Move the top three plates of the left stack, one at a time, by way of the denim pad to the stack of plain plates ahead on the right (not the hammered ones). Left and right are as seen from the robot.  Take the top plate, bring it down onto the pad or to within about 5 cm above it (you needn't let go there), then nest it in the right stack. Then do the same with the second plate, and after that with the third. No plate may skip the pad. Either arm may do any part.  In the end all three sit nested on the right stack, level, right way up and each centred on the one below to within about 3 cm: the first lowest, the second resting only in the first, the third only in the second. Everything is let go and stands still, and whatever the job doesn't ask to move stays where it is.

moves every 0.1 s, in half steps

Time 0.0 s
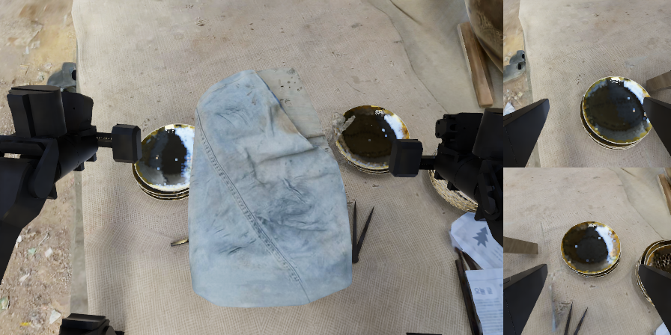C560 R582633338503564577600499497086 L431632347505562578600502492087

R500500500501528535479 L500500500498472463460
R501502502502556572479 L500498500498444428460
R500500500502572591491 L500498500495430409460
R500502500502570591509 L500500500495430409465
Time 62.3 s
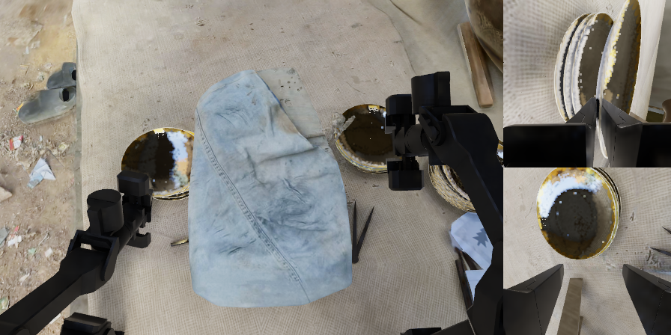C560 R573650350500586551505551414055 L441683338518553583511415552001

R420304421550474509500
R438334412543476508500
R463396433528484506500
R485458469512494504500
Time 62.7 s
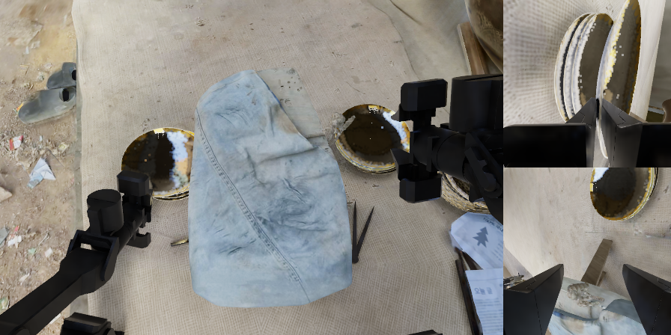C560 R562621336487570571513572431055 L441683338518553583511415552001

R496494493
hold
hold
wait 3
R480498498504494500500
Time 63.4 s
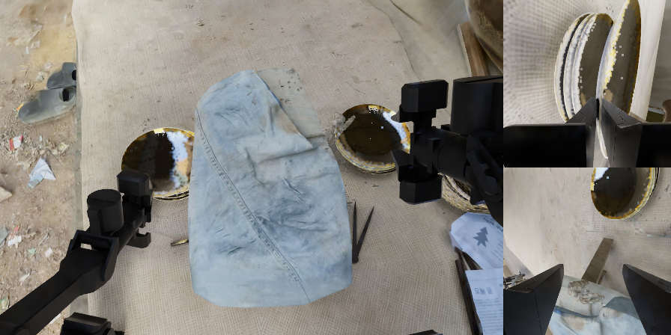C560 R561621336487569571513572432055 L441683338518553583511415552001

R429498488512478504500
R372496469522458510500
R340498444527446514500
R336498423528444518500
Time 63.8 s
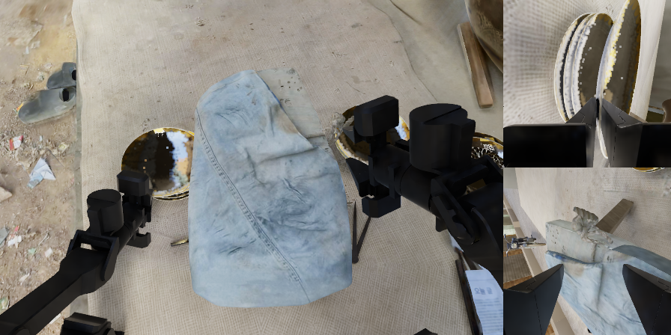C560 R536620328461556573525583450055 L441683338518553583511415552001

R365500417523450518500
R414500438515466512500
R467500474506486506500
R494500494
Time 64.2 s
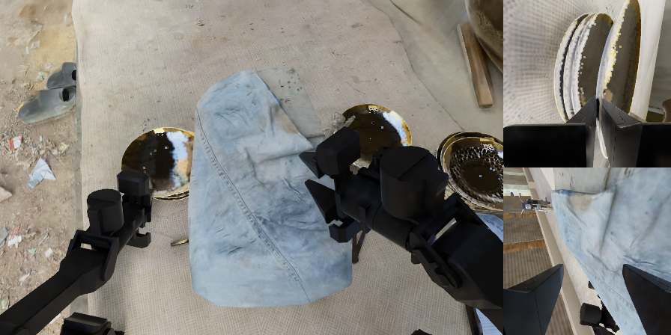C560 R521620318443546568526589462055 L441683338518553583511415552001

hold
hold
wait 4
L499494503
L500480512
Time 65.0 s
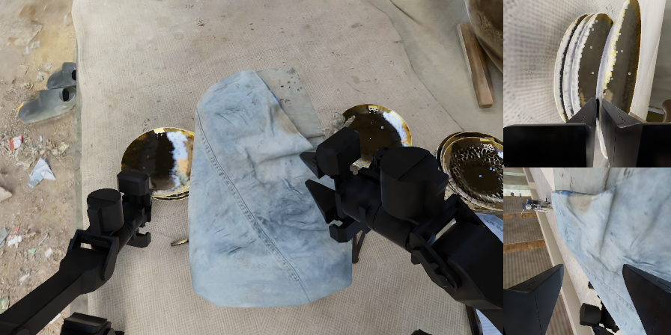C560 R521620318443546568526589462055 L441682339518553583511415552001

L500456523
L499432532503498501499
L498414534
L497394533503496501499
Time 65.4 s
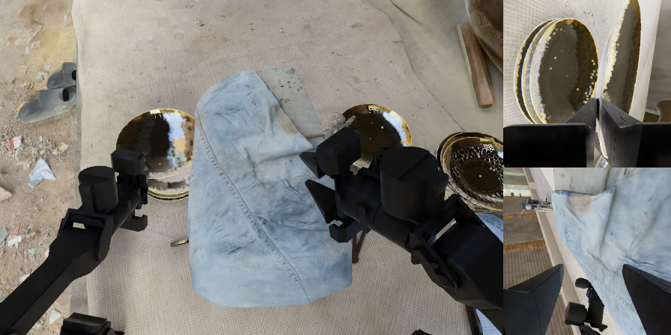C560 R521620318443546568526589462055 L441668345517552584510415551001

L495380527504496500499
L493370516
L488366503504498500499
L486366490504496500499
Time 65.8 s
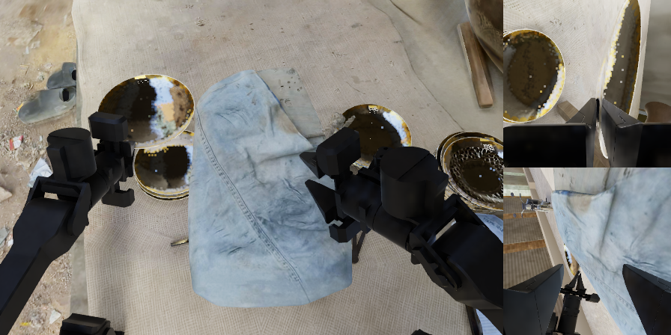C560 R521620318443546568526589462055 L440642348515550585509413549001

L487374475
L486384466503498501499
L487400461
L488420462503498501499
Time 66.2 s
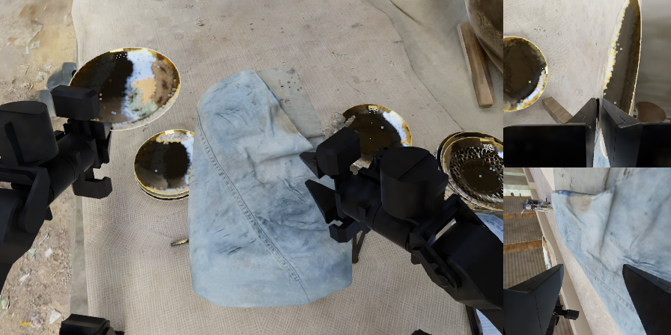C560 R521620318443546568526589462055 L437621341514548586508412548001

L490442469
L494464480
L497486492
hold
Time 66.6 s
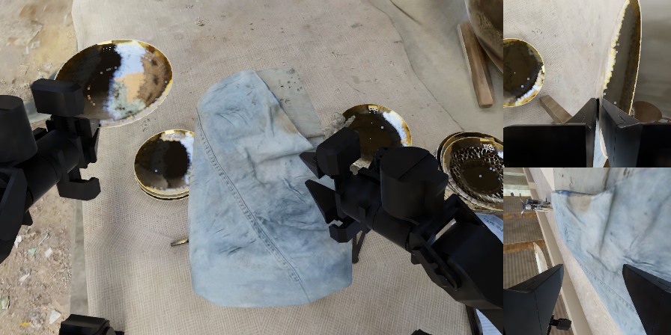C560 R521620318443546568526589462055 L436614338513548587508412547001

hold
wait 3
L513500501500504500499
L547504504500514500499
L594508500498530501499
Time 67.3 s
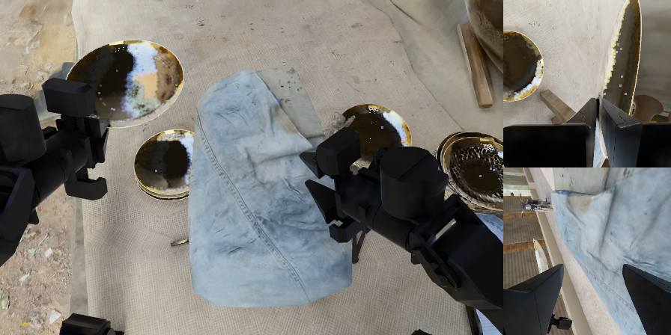C560 R521620318443546568526589462055 L442615338519548586512412546001

L634512492497544499499
L658514477496552500499
L668514459497554502499
L664516442498554501499
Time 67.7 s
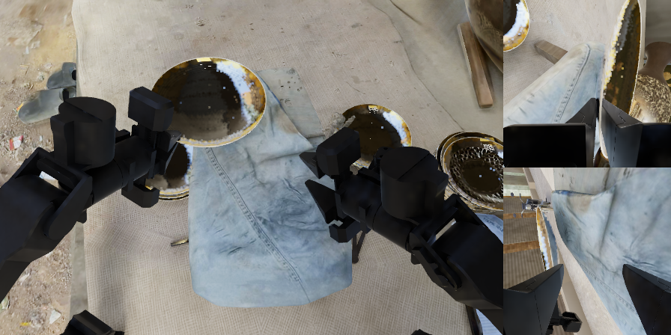C560 R521620318443546568526589462055 L474618332548550572529414541001

L646516435498548501499
L611512440498538501499
L568508458498524501499
L524504482498508501499
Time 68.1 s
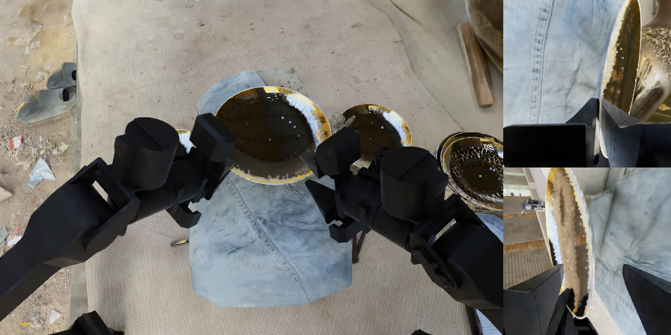C560 R521620318443546568526589462055 L494620321563551558538414534001

L505500497
hold
hold
hold
hold
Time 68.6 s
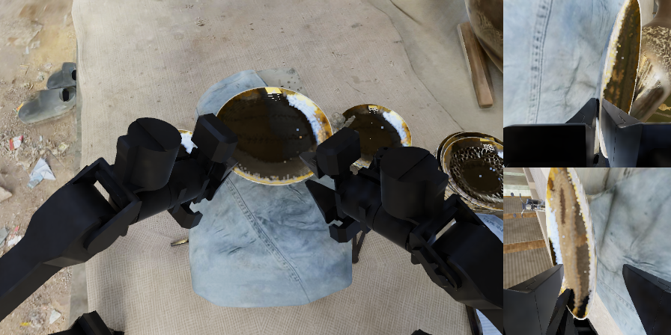C560 R521620318443546568526589462055 L494620321563552558538414535001

R500500500501500497460
R502500499501500497460
R500502500500500500460
R499502498500498500481
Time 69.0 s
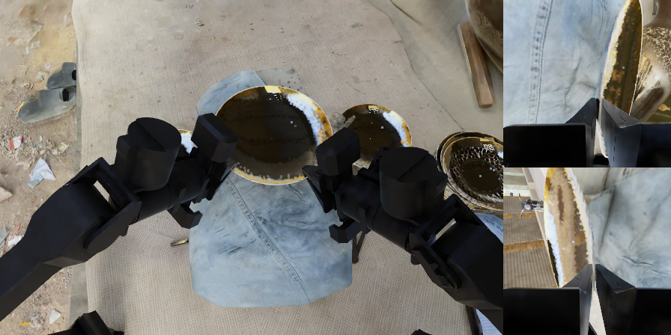C560 R521621318443546568527589462002 L494620321562552559538414535001

hold
hold
hold
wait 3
L498496497502500499514
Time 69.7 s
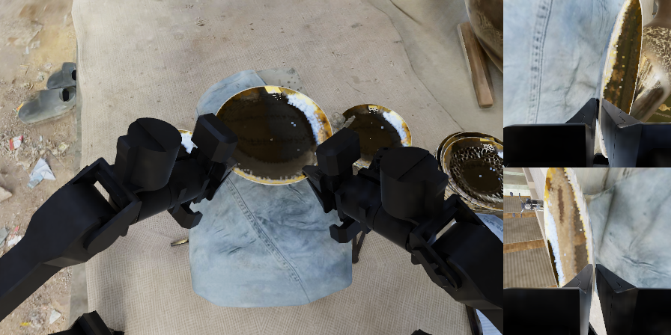C560 R521621318443546568527589462002 L494620321563551559538414535001

L494496494500500500513
R500496500 L492488491500500500511
R501486502 L489484490
R498480501 L488480489
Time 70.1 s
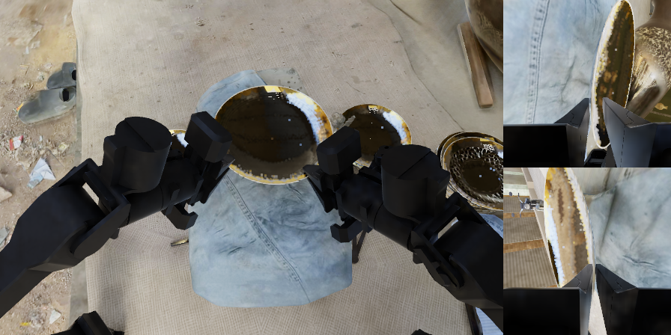C560 R522619318443547568527588462002 L492616320563550559537414534012

R500480500 L488480489
R500482500 L488478489
R500482500 L486478490
R498482501 L488480489
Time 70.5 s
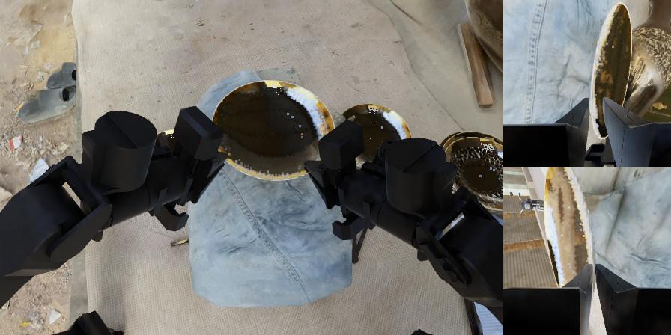C560 R522616318443547568527588462002 L490611317563550559537413534012

R500482500 L488480489
R500488500 L491488494
R498496501 L496498498
L502506499
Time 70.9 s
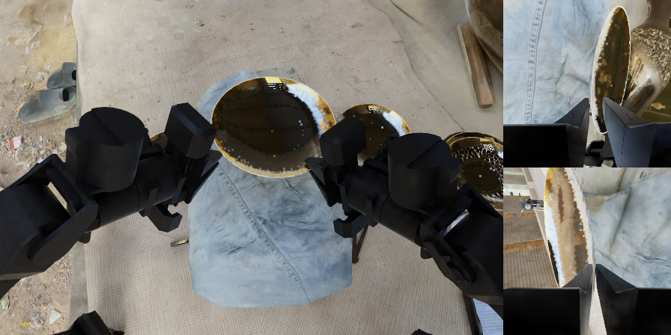C560 R522615318443547568527588462002 L488608316563550559537413534012

L500506500
L500506500
L501506502
L501504502
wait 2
